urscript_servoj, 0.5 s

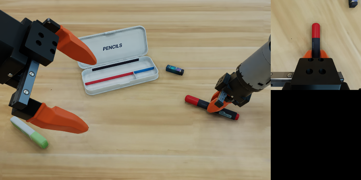R joints 30 115 -59 11 13 -30, 345 -144 18, 20 38 -91, 89 -46 0, 18. L joints -55 78 -71 43 -14 32, 149 88 270, 14 -65 -75, 99 2 17, 91. Camera -62 14 488, 70 4 -72, 4 -100 -2
servoj([0.5261, 2.0125, -1.0221, 0.1993, 0.2242, -0.5262]) # right
rq_move(205) # right
servoj([-0.9561, 1.3682, -1.2404, 0.7557, -0.2423, 0.5576]) # left
rq_move(0) # left

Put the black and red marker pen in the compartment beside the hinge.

servoj([0.5307, 1.9943, -1.0499, 0.2429, 0.2218, -0.5219]) # right
rq_move(255) # right
